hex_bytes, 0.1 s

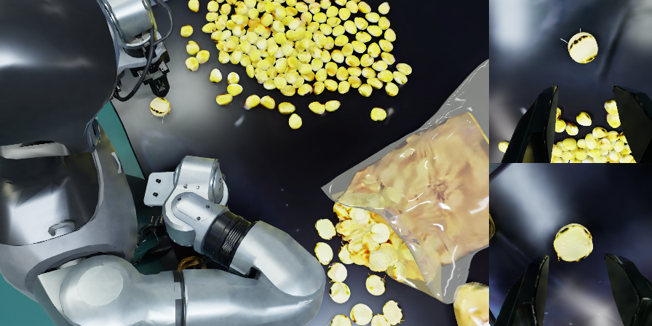R -54 659 143, 1 100 0, 17 0 98, 42. L -149 608 351, 0 100 -1, -49 0 87, 42. Camera 704, 0 95 32, 100 0 0

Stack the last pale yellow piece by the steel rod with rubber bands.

7EF8127608008008007D58008008008008008007D5
